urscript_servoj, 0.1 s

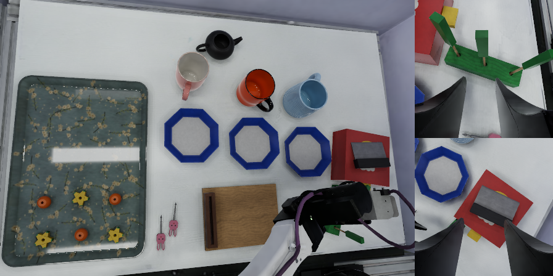R joints -29 88 94 -66 -35 -44, 335 -402 253, 63 31 -71, 43 -90 -1, 48. L joints -62 133 103 4 31 3, 218 -285 106, -9 -92 -38, -98 2 17, 34. Camera 300 200 708, 15 -21 -97, -2 -98 21
servoj([-0.5004, 1.5316, 1.6392, -1.1516, -0.6132, -0.7717]) # right
rq_move(107) # right
servoj([-1.0822, 2.3162, 1.7995, 0.0655, 0.5372, 0.0515]) # left
rq_move(149) # left

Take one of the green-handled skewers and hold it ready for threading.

servoj([-1.0861, 2.3257, 1.8109, 0.0597, 0.5429, 0.0454]) # left
rq_move(151) # left
